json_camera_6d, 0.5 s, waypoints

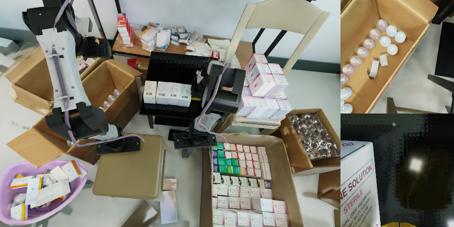R 128 -84 873, -29 41 87, 95 21 22, 0. L -294 -224 611, -6 -7 100, 100 -7 6, 94. Camera 790, 4 -41 -91
{"right": {"position": [0.128, -0.084, 0.873], "rotation": [0.093, -0.889, 0.449, 0.951, 0.212, 0.224], "gripper": 0.000}, "left": {"position": [-0.294, -0.224, 0.611], "rotation": [-0.065, -0.995, -0.069, 0.996, -0.069, 0.057], "gripper": 0.094}}

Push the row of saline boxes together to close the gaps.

{"right": {"position": [0.136, -0.118, 0.796], "rotation": [0.094, -0.895, 0.435, 0.945, 0.218, 0.245], "gripper": 0.000}, "left": {"position": [-0.293, -0.224, 0.611], "rotation": [-0.065, -0.995, -0.070, 0.996, -0.069, 0.056], "gripper": 0.094}}
